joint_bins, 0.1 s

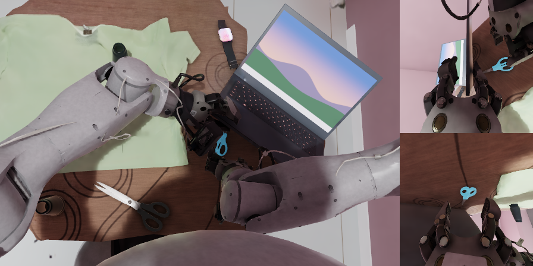R joints -36 -40 -24 -121 -108 -57 66, 226 -194 70, 41 -12 -90, 30 96 1, 75. L joints 37 -91 -11 -46 128 -13 54, 302 -200 173, -33 -89 -31, -44 44 -79, 33. Camera 177 21 831, 16 -21 -96, -19 -96 18

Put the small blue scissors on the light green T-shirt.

134 124 120 130 130 129 130 159 128 128 128 128 128 128 128 68
